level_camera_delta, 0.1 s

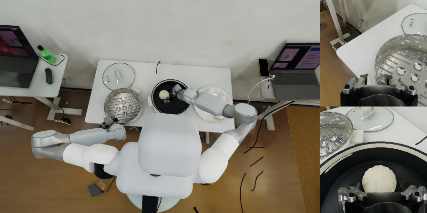R 53 1247 556, -53 76 36, 57 0 82, 90. L -357 1243 359, -41 77 49, 76 0 65, 40. Camera 1359, 1 94 35, 100 -1 0

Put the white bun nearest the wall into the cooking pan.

R512472495500500500501 L500500500500500500501
